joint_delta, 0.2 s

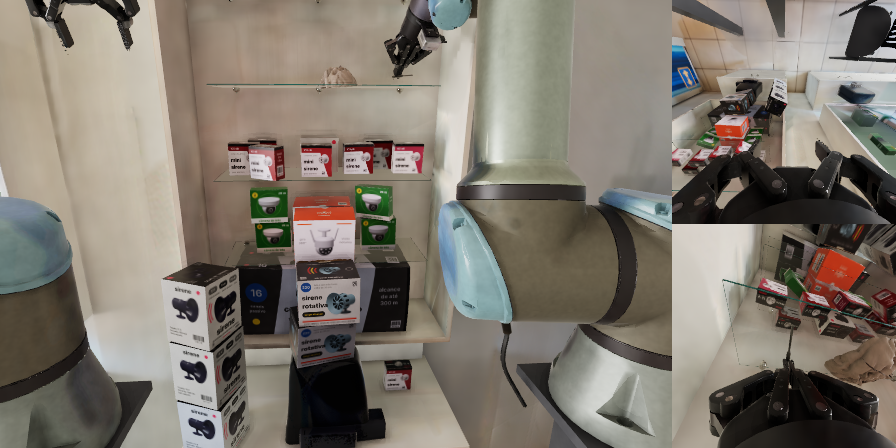R joints 82 -77 84 -144 -74 -15, 763 -209 966, 72 18 -67, -24 97 0, 3. L joints 73 -126 112 -103 -83 -16, 375 362 961, 47 -1 -88, -1 100 -2, 87. Camera -329 33 856, 96 -7 -27, -7 -100 0

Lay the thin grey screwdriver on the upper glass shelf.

R503520481526492498497
